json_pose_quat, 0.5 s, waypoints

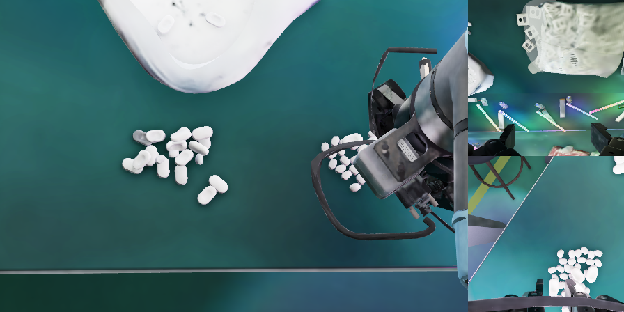R 298 -192 31, -1 0 -100, 82 57 -1, 29. L 371 362 418, 47 0 -88, -1 100 0, 87. Camera 96 41 790, 27 -8 -96, 0 -100 9
{"right": {"position": [0.298, -0.192, 0.031], "rotation": [0.003, -0.465, -0.885, 0.002], "gripper": 0.029}, "left": {"position": [0.371, 0.362, 0.418], "rotation": [0.241, -0.004, 0.971, -0.001], "gripper": 0.087}}

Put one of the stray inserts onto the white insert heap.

{"right": {"position": [0.300, -0.198, 0.031], "rotation": [0.001, -0.464, -0.886, 0.001]}}
